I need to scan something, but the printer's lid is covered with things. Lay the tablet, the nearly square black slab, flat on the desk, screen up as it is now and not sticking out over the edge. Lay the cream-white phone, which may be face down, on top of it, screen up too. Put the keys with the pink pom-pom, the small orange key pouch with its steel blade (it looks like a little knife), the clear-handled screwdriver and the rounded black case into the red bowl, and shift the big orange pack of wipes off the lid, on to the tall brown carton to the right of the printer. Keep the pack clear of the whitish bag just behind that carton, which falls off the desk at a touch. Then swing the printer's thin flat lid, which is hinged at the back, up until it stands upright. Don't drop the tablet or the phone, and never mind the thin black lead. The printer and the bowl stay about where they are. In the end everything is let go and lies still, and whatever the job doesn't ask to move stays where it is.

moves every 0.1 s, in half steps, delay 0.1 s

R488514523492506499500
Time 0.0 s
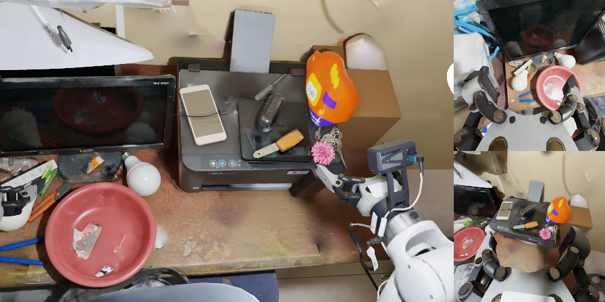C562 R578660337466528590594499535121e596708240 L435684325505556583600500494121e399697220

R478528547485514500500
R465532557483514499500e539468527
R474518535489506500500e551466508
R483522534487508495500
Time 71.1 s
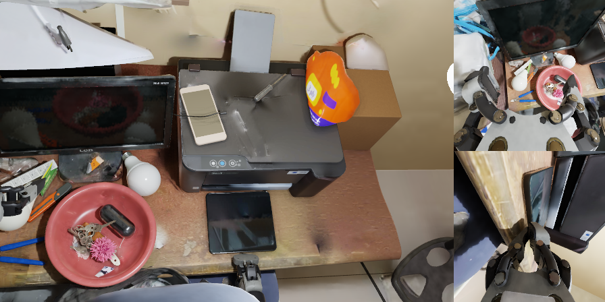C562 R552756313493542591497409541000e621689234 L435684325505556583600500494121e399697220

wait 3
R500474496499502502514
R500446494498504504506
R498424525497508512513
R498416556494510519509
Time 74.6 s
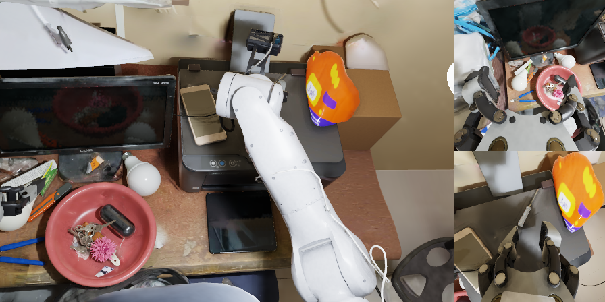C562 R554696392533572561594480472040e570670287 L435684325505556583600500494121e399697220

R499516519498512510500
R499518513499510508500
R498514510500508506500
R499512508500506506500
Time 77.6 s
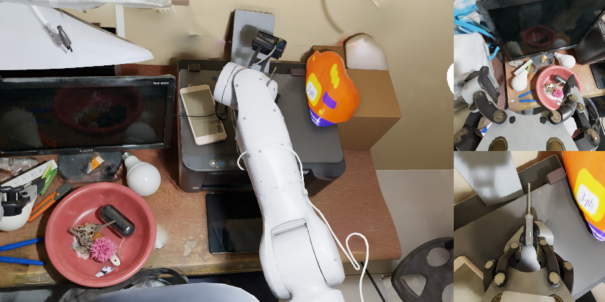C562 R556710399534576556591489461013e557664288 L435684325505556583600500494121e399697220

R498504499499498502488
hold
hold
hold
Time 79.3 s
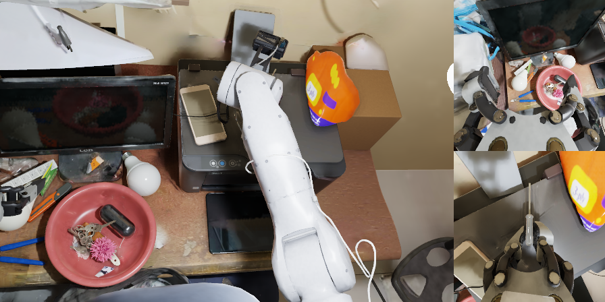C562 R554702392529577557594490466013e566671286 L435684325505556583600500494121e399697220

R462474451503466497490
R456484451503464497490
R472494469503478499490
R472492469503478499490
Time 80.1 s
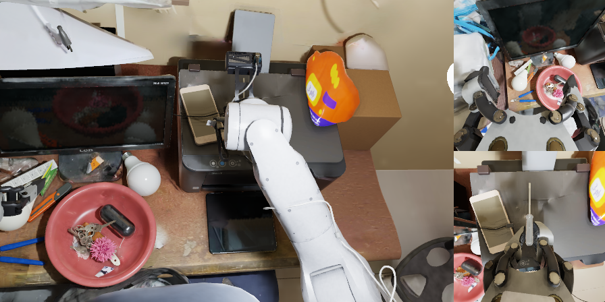C562 R539698376504577564599490506013e580681280 L435684325505556583600500494121e399697220

R472488469503478497490
R473492467503478499490
R458494454500472500490
R463494458502476501490e535486495
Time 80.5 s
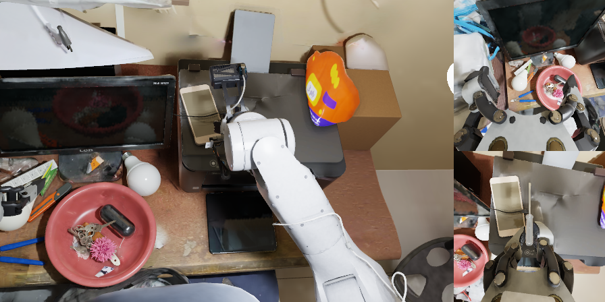C562 R531697367492577564596489525013e587681278 L435684325505556583600500494121e399697220

R463492458502478501490e539480495
R467492454503476497490
R459490452503474497490
R456498449503476499490e526486496
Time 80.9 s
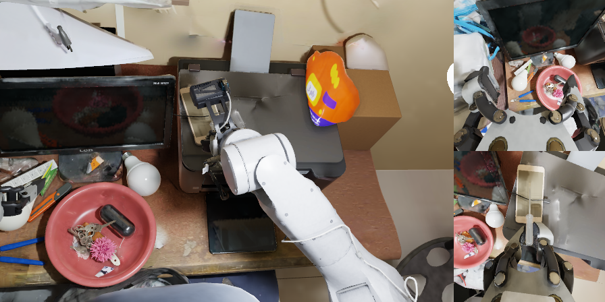C562 R523696357481576562591489541013e592680276 L435684325505556583600500494121e399697220

R454500444502476501490e529480497
R461496444503476499490
R476494468503484499490
R473504467503484499490
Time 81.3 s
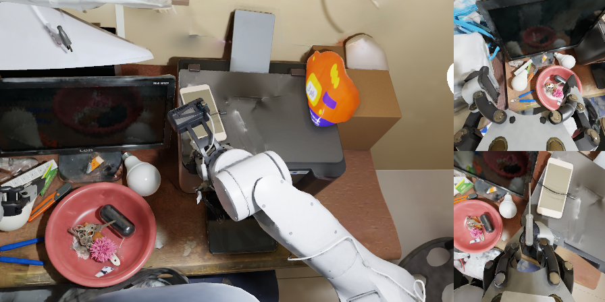C562 R516696347472576558583489554013e596678275 L435684325505556583600500494121e399697220

R461514453501480498490e518482499
R455518446500478500490e519478501
R466522457503482499490
R464532457503482499490
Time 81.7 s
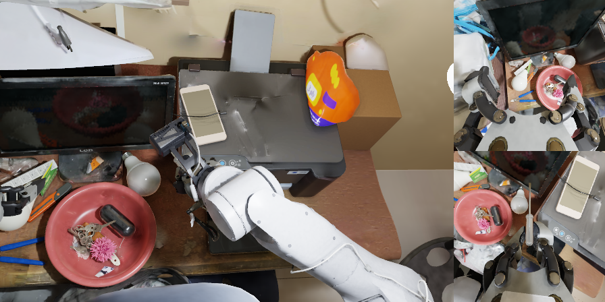C562 R508699338464576554575489565013e598678275 L435684325505556583600500494121e399697220

R462536456501482498490
R464544461500484500490e504504495
R465552464500486500490e505506493
R474558465501486498490
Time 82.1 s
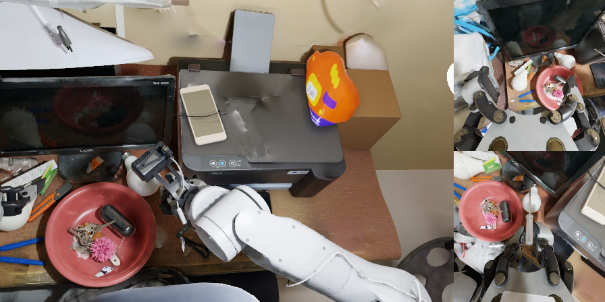C562 R501709330458576550567489573013e598680273 L435684325505556583600500494121e399697220

R470558468500486500490
R470564468500488500490
R470564468500490500490
R480542476498492499490
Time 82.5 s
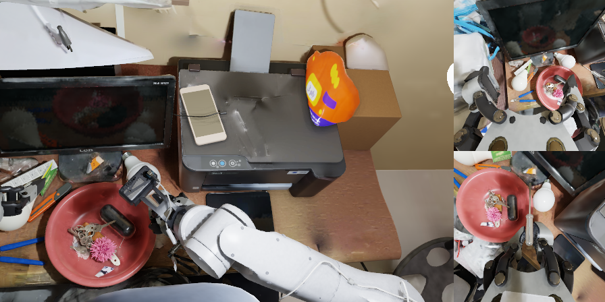C562 R495721324454576546561489578013e598684271 L435684325505556583600500494121e399697220

R474538480500494500490
R459544483502494501490
R453558472498494499490
R447552477
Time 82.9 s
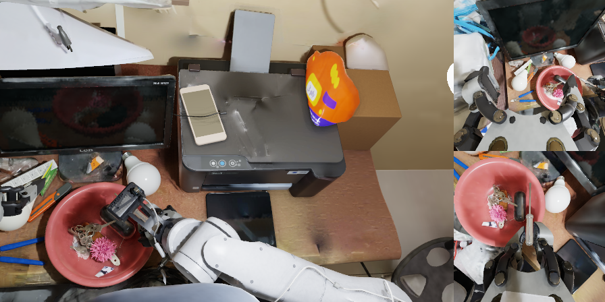C562 R489730320453576544558489581013e594688270 L435684325505556583600500494121e399697220

R442546482
R444538483
R460526487
R475528492
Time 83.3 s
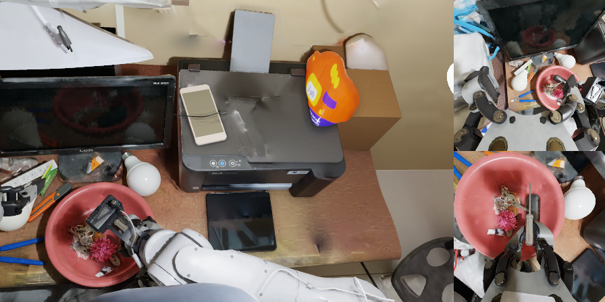C562 R480738317453577544558489581013e587692270 L435684325505556583600500494121e399697220

R486530498
R493532497
R492524499e492516488
R493518497e494514489
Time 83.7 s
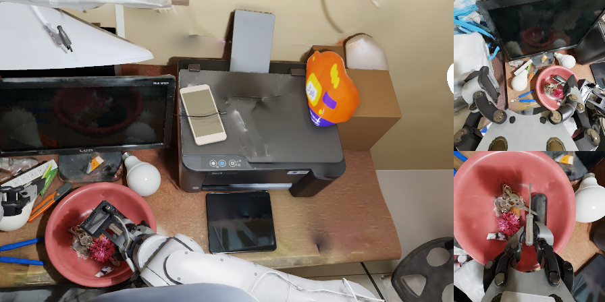C562 R478744317453576544557489581013e584694269 L435684325505556583600500494121e399697220

R494512500
R495508502
R496510500
R496514498
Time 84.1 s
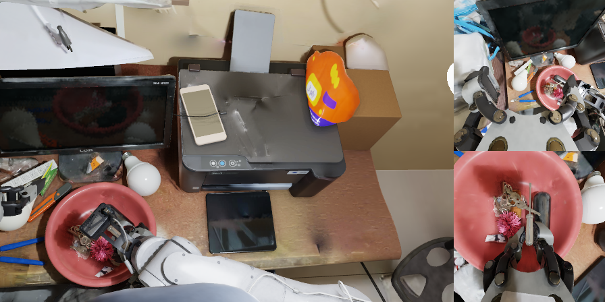C562 R477745317452576544558489581013e583696268 L435684325505556583600500494121e399697220

R499516497
R501516498
R502514496
R502512494
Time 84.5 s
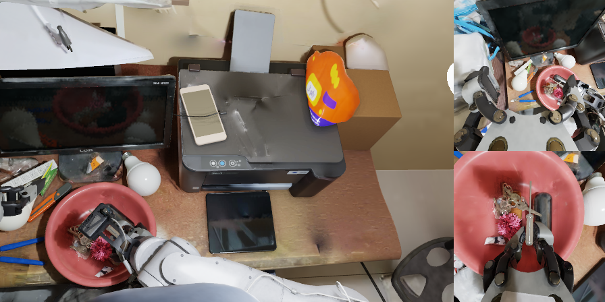C562 R477746318452575545558489581013e583696268 L435684325505556583600500494121e399697220

R504512495
R504512495
R504512495
R504510495
R504510495
R504510495
R504510495499498497514
R504510495499498497513
R503508497499500497511
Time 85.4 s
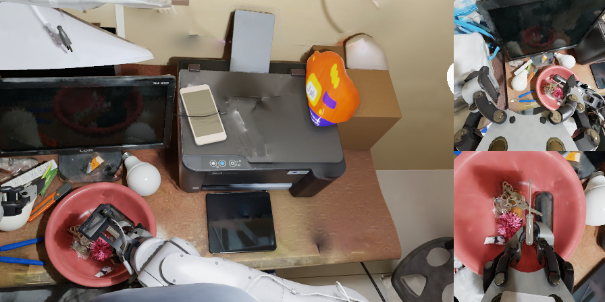C562 R477748317452576544557489581023e583696268 L435684325505556583600500494121e399697220

hold
hold
hold
hold
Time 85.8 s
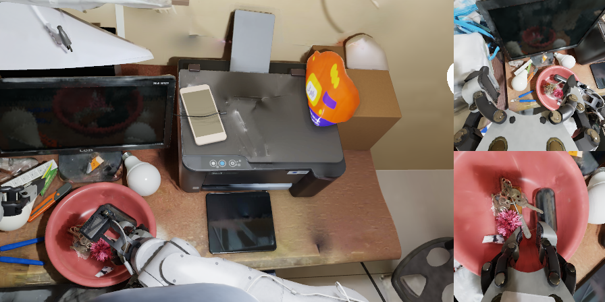C562 R477748317453577543557489581026e583696268 L435684325505556583600500494121e399697220

R509456499
R522414499500504500500
R541396515499512502540
R556404526497516501540
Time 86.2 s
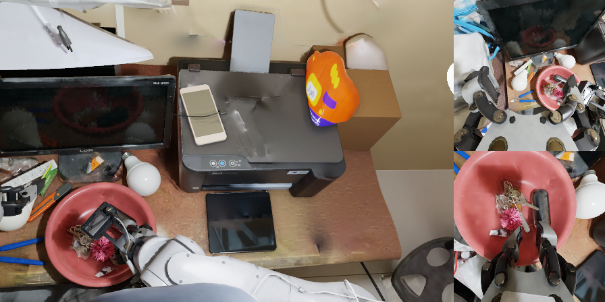C562 R482736316455578543560491579038e586693270 L435684325505556583600500494121e399697220

R564410538498518499540
R562410543498518499533
R555406549496520498522
R550404551496520498510
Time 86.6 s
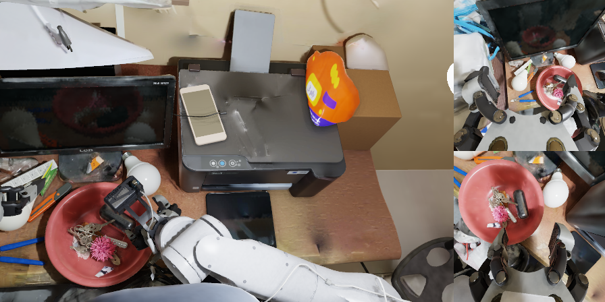C562 R494720323462581545570493571088e591685273 L435684325505556583600500494121e399697220

R544404555497520501500
R544410560498520499500
R543424568498520499500e506432531
R541434574498520499500e506428531
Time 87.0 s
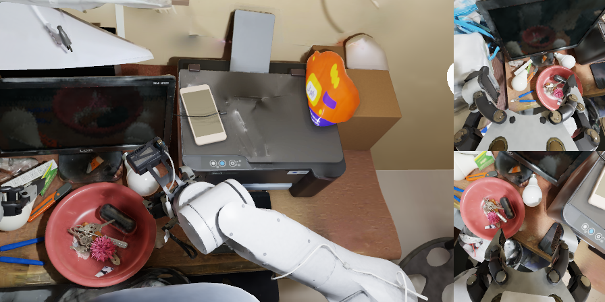C562 R502704333469583546579496561090e592676278 L435684325505556583600500494121e399697220

R543456579497520497500
R534470573496518498500
R523480559496514498500
R520486561498512499500e491456516
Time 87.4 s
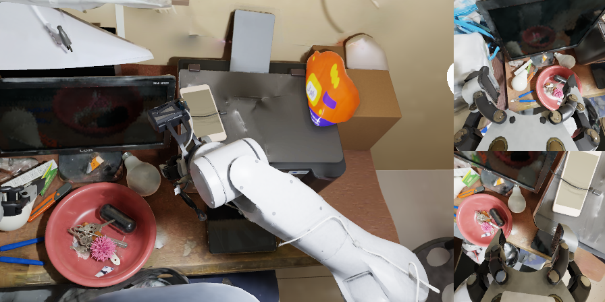C562 R510698348477585547586495551090e591667283 L435684325505556583600500494121e399697220

R520492567498512499500e491454516
R530496573497514497500
R524498571496512498500
R520498567496512498500
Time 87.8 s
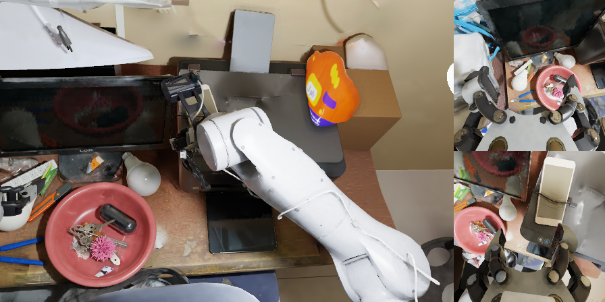C562 R515697361481586547590496544090e587660286 L435684325505556583600500494121e399697220

R516498559496512498500e470468514
R508498542498508499500e480468511
R510506533501506498500
R508514527500506500500
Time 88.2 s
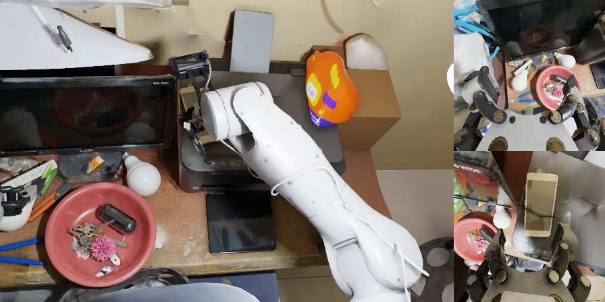C562 R517698370485587546593496537090e582657288 L435684325505556583600500494121e399697220

R507520520498506499500
R505520515
R501516513498502499500e490488504
R502512512498504499500e492484503
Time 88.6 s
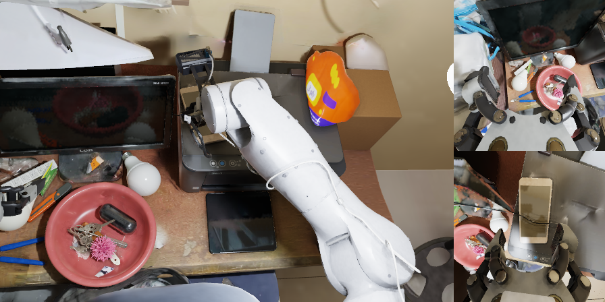C562 R518702374486588545594497535090e580656288 L435684325505556583600500494121e399697220

R506504511
R504504510
R502506510500502500500
R501508509
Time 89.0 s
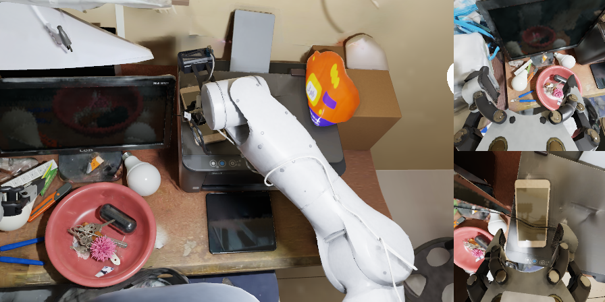C562 R519703376488588546595496532090e579655289 L435684325505556583600500494121e399697220

R500506506
R499504502
hold
hold
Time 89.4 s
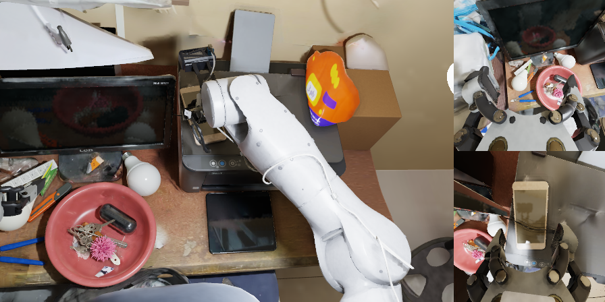C562 R520703377488588546595496532090e578656289 L435684325505556583600500494121e399697220

hold
R499516502500502500500
R498524504
R499528502
R501522503
R501518503
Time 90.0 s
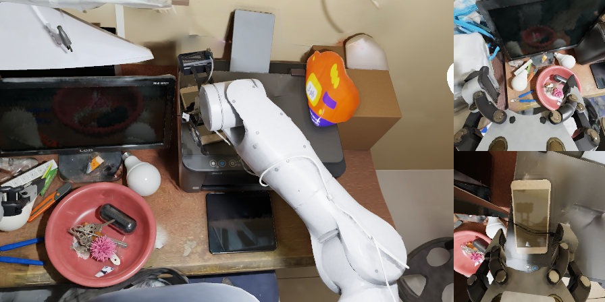C562 R519708377488588546595496531090e577657289 L435684325505556583600500494121e399697220

R501514503
R499510502
R499510502
R500510500
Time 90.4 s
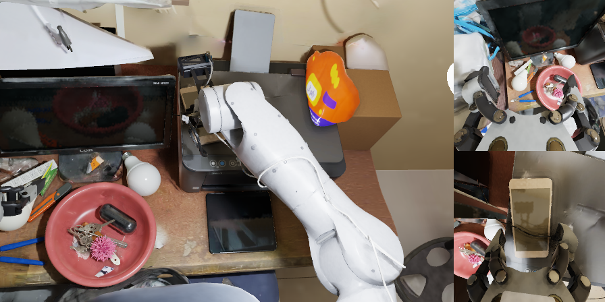C562 R519710378488588546595496531090e577658289 L435684325505556583600500494121e399697220

R500512500
R502508501
R502504501498500499460
R502500501500500500460
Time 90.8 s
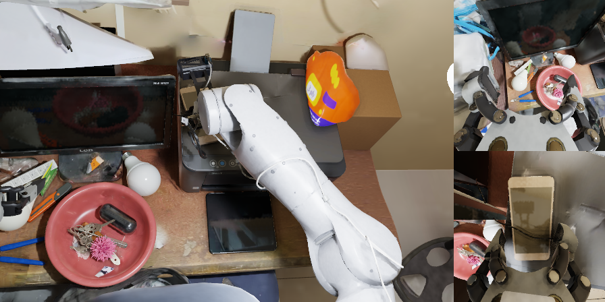C562 R519712378488588545595497531079e576659289 L435684325505556583600500494121e399697220

R500500500500500500460
R502502501500502500460
R502500501500502500460
R502500501500500500460
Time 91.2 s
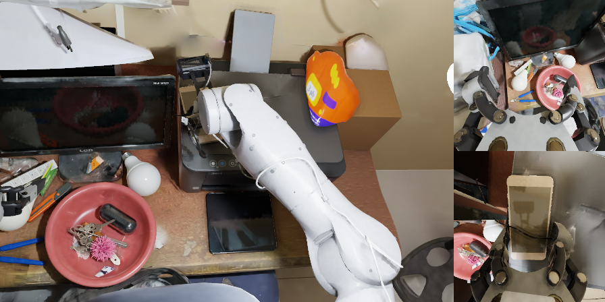C562 R519712378488588545595497531075e576658289 L435684325505556583600500494121e399697220

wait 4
R504468495
R504436491
R512432481502488501490
R520450469504476502490
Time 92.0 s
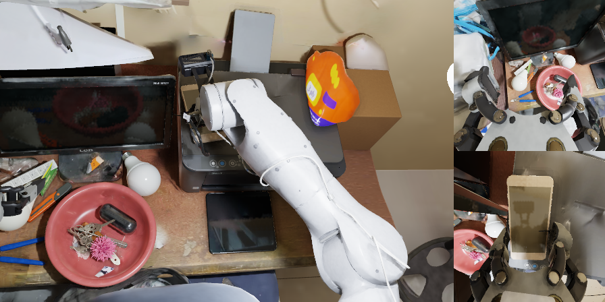C562 R519704375487589544594497535075e581656288 L435684325505556583600500494121e399697220

R538474455502468501490
R543484449502464501490
R549492447500464500490
R547492444500464500490
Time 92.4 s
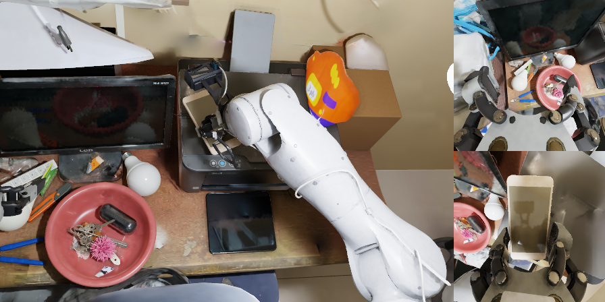C562 R527701364476589539581496558075e595655283 L435684325505556583600500494121e399697220

R546490443502464501490e574488459
R546492443502464501490e570486458
R550492447500464500490
R548490449500464500490
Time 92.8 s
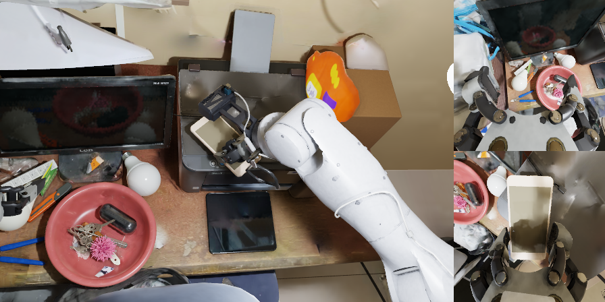C562 R535700352465589530561497579075e608655275 L435684325505556583600500494121e399697220

R546488448502464501490
R543490444502464501490
R545492445502464501490
R545492445500464500490
